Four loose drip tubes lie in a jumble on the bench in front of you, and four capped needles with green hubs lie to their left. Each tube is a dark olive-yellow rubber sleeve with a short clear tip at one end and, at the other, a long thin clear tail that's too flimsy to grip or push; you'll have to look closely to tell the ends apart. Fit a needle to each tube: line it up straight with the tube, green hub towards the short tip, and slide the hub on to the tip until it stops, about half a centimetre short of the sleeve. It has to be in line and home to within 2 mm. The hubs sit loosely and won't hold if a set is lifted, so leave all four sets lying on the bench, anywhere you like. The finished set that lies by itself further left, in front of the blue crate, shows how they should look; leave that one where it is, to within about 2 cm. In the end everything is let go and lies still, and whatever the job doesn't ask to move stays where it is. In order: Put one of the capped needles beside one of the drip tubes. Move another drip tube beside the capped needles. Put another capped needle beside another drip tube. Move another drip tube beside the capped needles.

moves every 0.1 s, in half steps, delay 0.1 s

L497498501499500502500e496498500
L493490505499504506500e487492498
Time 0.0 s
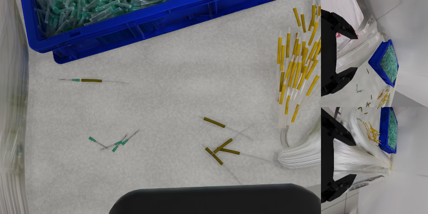C576 R610678282473559577594498534103e571658172 L363681292542558570586499449103e402662197

L488478512499508515500e472482498
L482466518498510523500e460472496
L482456524496514531500e450462498
L484446532495520538500e439452502
L489440541493524541500e430440506
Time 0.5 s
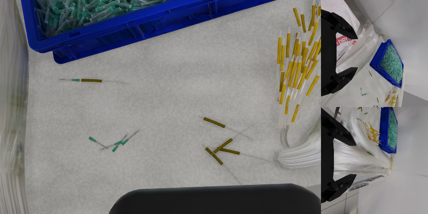C576 R610678282473559577594498534103e571658172 L359672298535568565579516441103e393654198

L498436550493528546500e426430511
L512434557494534548500e427420518
L529438563493538550500e427412527
L548444570493542550500e431404538
L571454574492548549500e435398551
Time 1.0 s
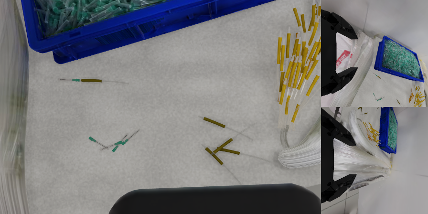C576 R610678282473559577594498534103e571658172 L363656313520582554546541421103e376635204

L592468571490552548500e445394562
L612482568490556548500e455394574
L630502558489558546500e468396584
L645520546487562540500e481402593
L656540527484564537500e493408601
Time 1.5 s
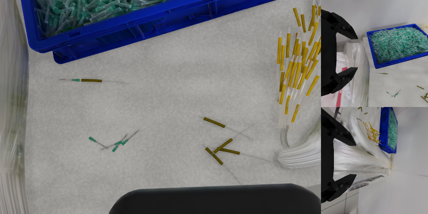C576 R610678282473559577594498534103e571658172 L391652330508591541486541410103e366610222

L660554509484564532500e507416605
L662570487483566530500e519428607
L659582466482564524500e532440609
L647580449481562522500e541448604
L637582433481560517500e549460601
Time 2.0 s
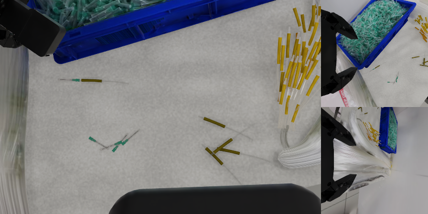C576 R610678282473559577594498534103e571658172 L431667327504597525432521430103e370593247

L622586417480556515500e553470592
L604580408479552512500e556478585
L589570408480546510500e556486576
L571562412482540509500e553494566
L558552417484534506500e547498554
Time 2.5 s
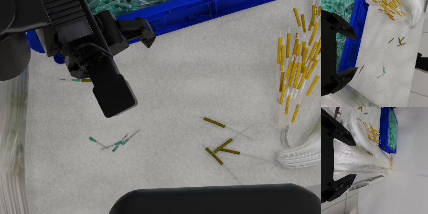C576 R610678282473559577594498534103e571658172 L456685306502600508407505463103e382587267

L543540430487528505500e538500541
L528528447489520504500e530502530
L517518466493512501500e518502518
L506508483e507500508
L501504494
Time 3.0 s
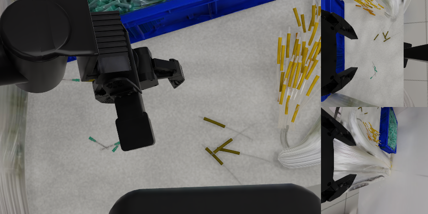C576 R610678282473559577594498534103e571658172 L463691296500600501403501477103e389587274

hold
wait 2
L503502493498498499500e504498502
L511508481494492495500e505494503
L519514465489486490500e505490503
L521520452486480487500e507486503
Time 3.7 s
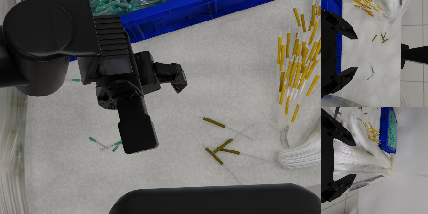C576 R610678282473559577594498534103e571658172 L466693291505600496404504471103e390585275

L520526445485472486500e510480503
L510530447485464490500e512476503
L494532453487458494500e512474503
L475536459490454497500e511472501
L453538468496452505500e512470499
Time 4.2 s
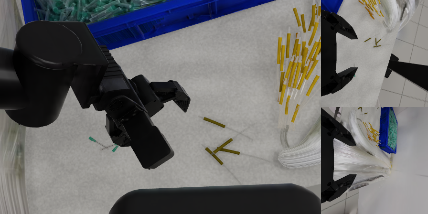C576 R610678282473559577594498534103e571658172 L468702278519597488422508438103e392580275

L431536478500452513500e513470500
L412532480503456517500e512470497
L402526481506462521500e509470495
L399518484507468523500e509474495
L409510485507474521500e509478495
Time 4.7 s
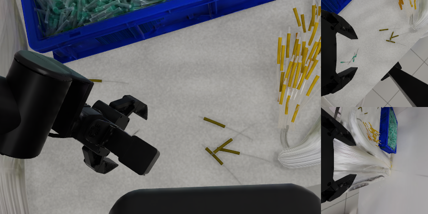C576 R610678282473559577594498534103e571658172 L446710274508600497451501413103e395574275

L428504487506482516500e504482495
L457500492502490510500e502488496
L481498498502496505500e501494498
L496498500
hold
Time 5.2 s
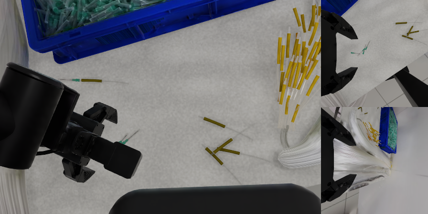C576 R610678282473559577594498534103e571658172 L436711272500600500460500409103e395573274

hold
hold
L502498501500456500500
L502498501500412500500
L511502505502400496500
L509504504502398496500
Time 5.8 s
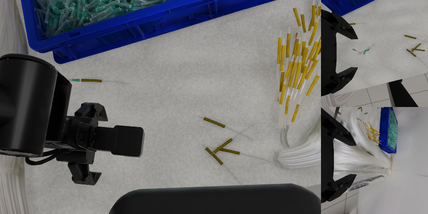C576 R610678282473559577594498534103e571658172 L435710271499600500510500400103e389578271

L505504504501442498500
L503502504499486497500
hold
hold
hold
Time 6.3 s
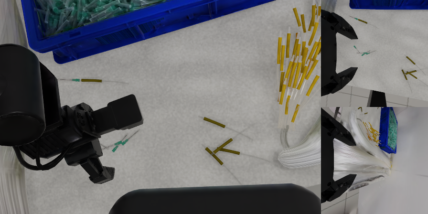C576 R610678282473559577594498534103e571658172 L436710272500600500534500406103e384583268

hold
L499504502502500501460
L499506502502500501460
L501508498500500500460
L501508498500500500460
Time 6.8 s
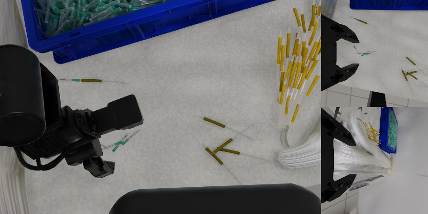C576 R610678282473559577594498534103e571658172 L436711272500600501534501406067e384584268

L499508497500500500460
L499508497500500500463
L499508497498500499477
L499510497498500499489
L499510497
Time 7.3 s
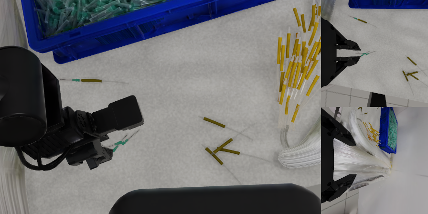C576 R610678282473559577594498534103e571658172 L436713272500600501534500406021e384585268

L500510496
L502510496
L501512498
L501512498
L501508498
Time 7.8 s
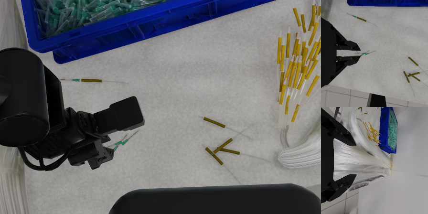C576 R610678282473559577594498534103e571658172 L436715272500600500534500406020e384586269

L501508498
L500508500
L500506500500500500480
L501502498500500500480
L501502498500500500488
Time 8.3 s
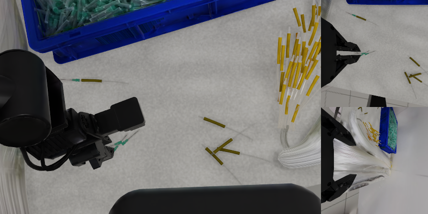C576 R610678282473559577594498534103e571658172 L436716272500600500534500406004e385587270

hold
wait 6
L500492500
L500486500
L499476502
L499470502
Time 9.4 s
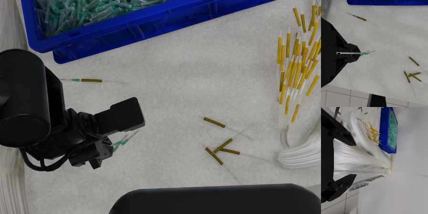C576 R610678282473559577594498534103e571658172 L436714271500600500534500406004e384586269

L501472503
L501484503
L499494502
hold
hold
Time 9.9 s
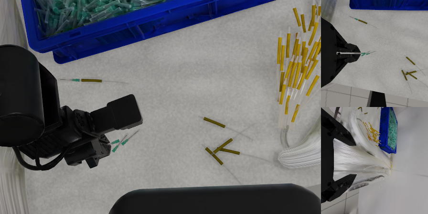C576 R610678282473559577594498534103e571658172 L436711272500600500534500406005e386583270

hold
L505500509500506500496e510496512
L520500536502520501496e536488535
L546500571505540503496e570484563
L578500587505556503496e599486579
L611502578501566503496e622492584
L637502557499568502496e634500576
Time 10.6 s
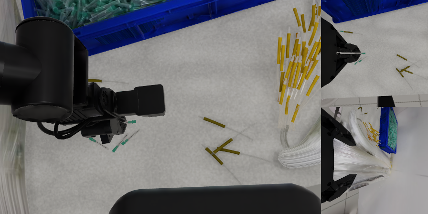C576 R610678282473559577594498534103e571658172 L450710288500600502497502400005e401581280

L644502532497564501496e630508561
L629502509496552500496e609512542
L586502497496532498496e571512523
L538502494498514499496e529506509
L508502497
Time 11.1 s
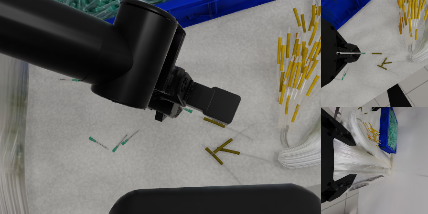C576 R610678282473559577594498534103e571658172 L475710292500600500460500408001e423582291

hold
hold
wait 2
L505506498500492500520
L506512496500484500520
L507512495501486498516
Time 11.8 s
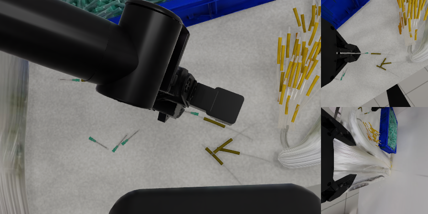C576 R610678282473559577594498534103e571658172 L476711292500600500465500406013e424583292

L504510495501488498506
L503510495500486500500
L504510497500486500500
L505508498498492499500e490524502
L503508499e488522501
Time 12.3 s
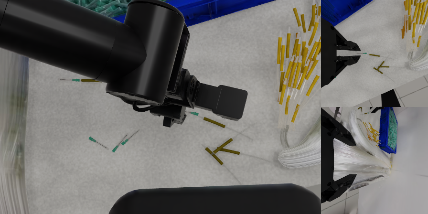C576 R610678282473559577594498534103e571658172 L476714291500600501475501403018e424588293

L502510496
L499510497
L500508500
L500510500
L500510500
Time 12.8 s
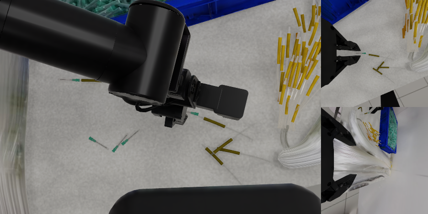C576 R610678282473559577594498534103e571658172 L477716291500600500475500403018e423591293

L498510499
L500508500
L500508500
L500508500e494516499
L498506499500498500481e493514501
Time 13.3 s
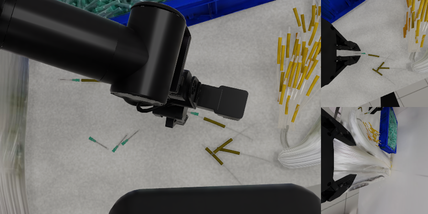C576 R610678282473559577594498534103e571658172 L477718291500600501475501403018e423592293

L502502496500498500481
L501500498500500500488
hold
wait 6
L497500501500508500496
L496498505500518500496
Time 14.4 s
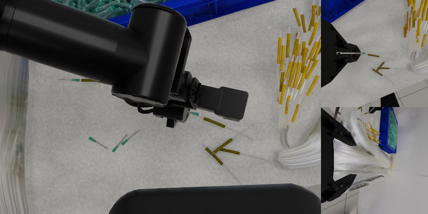C576 R610678282473559577594498534103e571658172 L477718291500600500473500404005e423593293

L496498505500522500496
L495496506502522501496
L498498504502512501496
L502500501
L507500499
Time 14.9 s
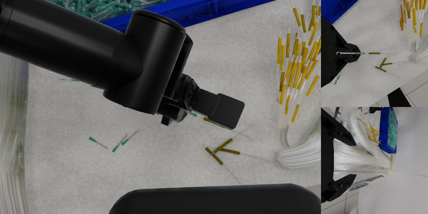C576 R610678282473559577594498534103e571658172 L476718291500600500460500408005e423591293

L509500500
L510500498e499516502
L507500499e496518500
L509502495
L508500497
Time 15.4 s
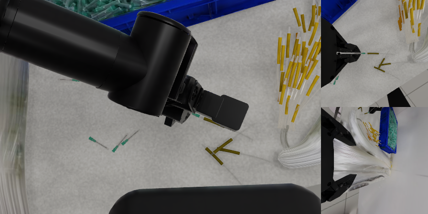C576 R610678282473559577594498534103e571658172 L478718291500600500460501408005e424592293

L507500499
L506500501
hold
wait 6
L500500500500500500516
L500500500500500500516
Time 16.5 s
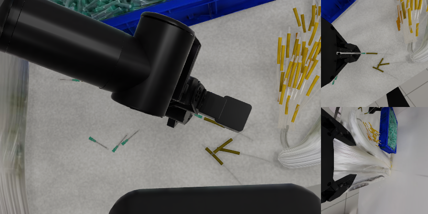C576 R610678282473559577594498534103e571658172 L479718291500600501460501408006e424593293

L500500500500500500512
L500500500500500500505
hold
hold
hold
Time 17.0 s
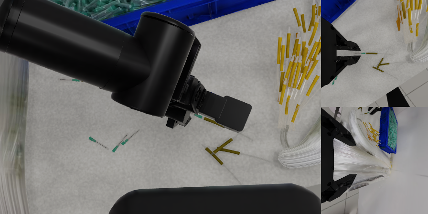C576 R610678282473559577594498534103e571658172 L479718291500600500461501408019e424593293

L500496500
L500492500
L500488500
L499484502
L499478502
L499470502
L499468502
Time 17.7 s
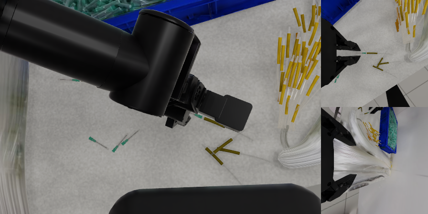C576 R610678282473559577594498534103e571658172 L479714290500600500461500408019e423591293

L500476504
L498488504
L499494502e492506498
Le494508499
L502500496
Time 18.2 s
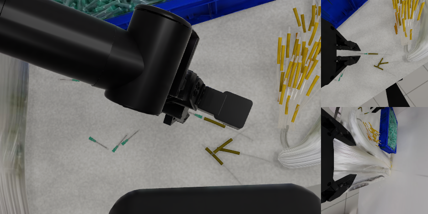C576 R610678282473559577594498534103e571658172 L479710291500600501461501408019e422588292

L497500496
hold
hold
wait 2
L500500500499544502500
L500500500499588502500
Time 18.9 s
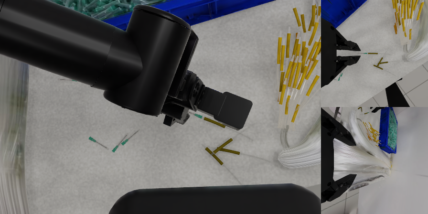C576 R610678282473559577594498534103e571658172 L480711291502600500449501414019e423586292

L490498497501602503500
L483498503503602504500
L483498507503600504500
L486500511503598504500e513482495
L489500514503554504500e500498500
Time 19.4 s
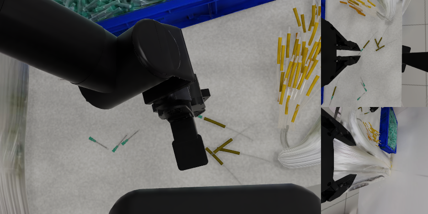C576 R610678282473559577594498534103e571658172 L480710290501600500400501495019e428576290

L494502508502508501500
L499500502
hold
hold
hold
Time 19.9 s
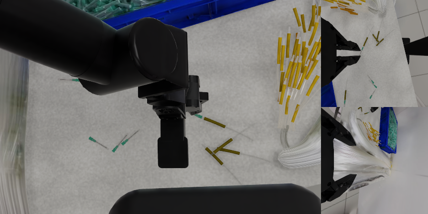C576 R610678282473559577594498534103e571658172 L479710291500600500400500499019e428576290

L506500492498506499500e502504501
L523502471492518498500e504518506
L544504446487534498500e507536512
L556504430487546496500e508552515
L558502421486556493500e510564516
L554502430489562495500e510572516
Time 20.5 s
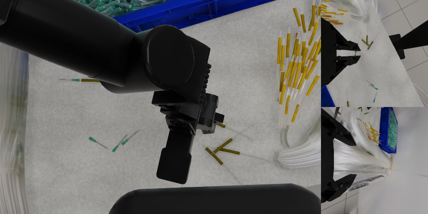C576 R610678282473559577594498534103e571658172 L488710277500600491406503533019e429585293

L547502449497562496500e511578514
L543502467503558495500e509576509
L538502485507552495500e509570504
L533502500509542495500e506562501
L526502506509530495500e504548500
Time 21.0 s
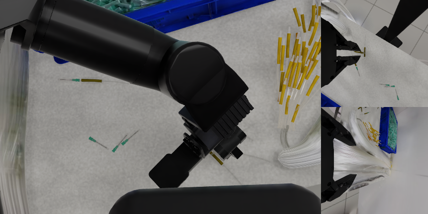C576 R610678282473559577594498534103e571658172 L497710273499600497435501576019e431600295

L518502504506516496500e503530499
L507502499e500514500
hold
hold
hold
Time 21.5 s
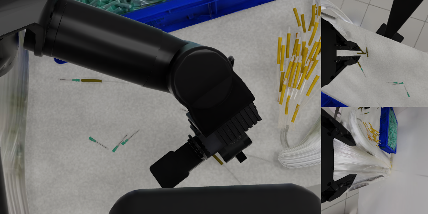C576 R610678282473559577594498534103e571658172 L499710273500600500440500580019e433605295

hold
L500506500496500505500
L500510500494500508500
L503512499494500508500
L499512497494500508500e516528499
L499512497494500508500e512534497
L503510493493498505500
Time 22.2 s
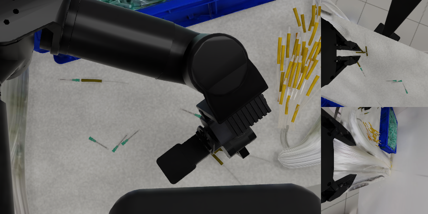C576 R610678282473559577594498534103e571658172 L498713274493600495440500580019e436608295

L504508495
L503508499
L501510498e494530495
L500510496e490536493
L502512492
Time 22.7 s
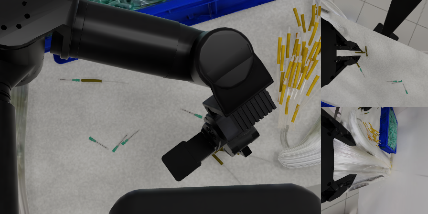C576 R610678282473559577594498534103e571658172 L498715274491599494440500580019e437613294

L502510496
L501506498
L501506498e494522495
L501508498e492528494
L503506495498500499480
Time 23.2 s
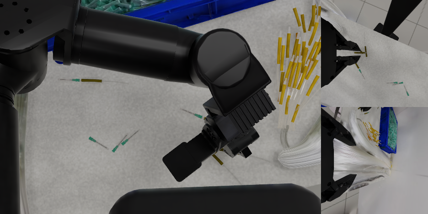C576 R610678282473559577594498534103e571658172 L498717274491599494440500580019e436617293

L502502496498500499480
L500500500500500500488
hold
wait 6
L501494498
L500486500
